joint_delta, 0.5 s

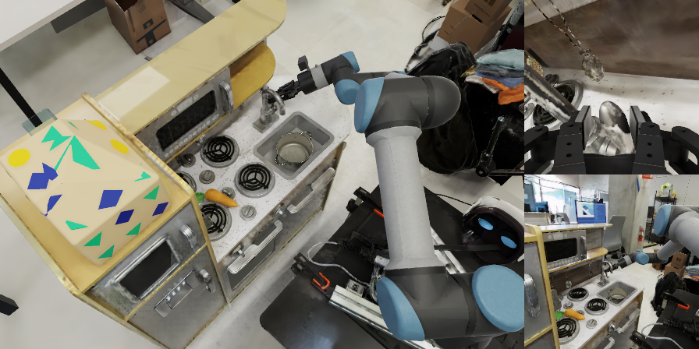R joints -221 -15 56 -120 -26 -68, 822 -248 155, 53 73 -43, 53 -68 -51, 34. Camera 181 439 1226, 36 -36 -86, -71 -71 0

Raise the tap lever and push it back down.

R499496502499502498501
